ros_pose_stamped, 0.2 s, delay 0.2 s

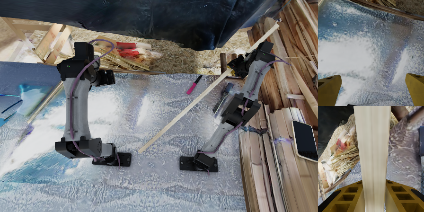R 476 -379 223, 55 27 -79, -49 -67 -56, 22. L 285 268 302, 44 6 -89, 26 -96 6, 86. Camera -136 -7 918, 46 1 -89, 6 -100 2
right_pose: {position: {x: 0.4765, y: -0.3791, z: 0.2231}, orientation: {x: -0.886, y: 0.334, z: -0.220, w: 0.233}}
right_gripper: {position: 0.0216}
left_pose: {position: {x: 0.2849, y: 0.2678, z: 0.3019}, orientation: {x: -0.964, y: -0.133, z: -0.230, w: 0.002}}
left_gripper: {position: 0.0864}

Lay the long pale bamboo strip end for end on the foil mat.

right_pose: {position: {x: 0.4328, y: -0.2616, z: 0.1976}, orientation: {x: -0.949, y: 0.236, z: -0.124, w: 0.167}}
right_gripper: {position: 0.0000}
left_pose: {position: {x: 0.2839, y: 0.2802, z: 0.3049}, orientation: {x: -0.967, y: -0.015, z: -0.254, w: -0.017}}
left_gripper: {position: 0.0944}
